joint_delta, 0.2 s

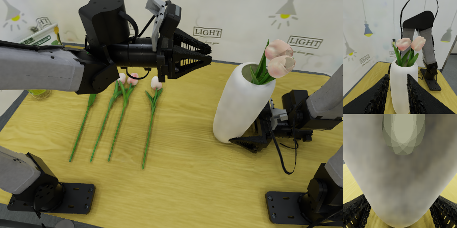R joints -2 113 23 9 -88 -80, 204 -147 40, 4 100 -6, 100 -4 -1, 87. L joints -39 85 45 39 51 0, 229 -45 270, -1 -100 -2, -100 1 3, 31. Camera -90 -1 544, 55 5 -84, 5 -100 -3

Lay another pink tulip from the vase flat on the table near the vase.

R500498501497489496494 L497505502500499500501
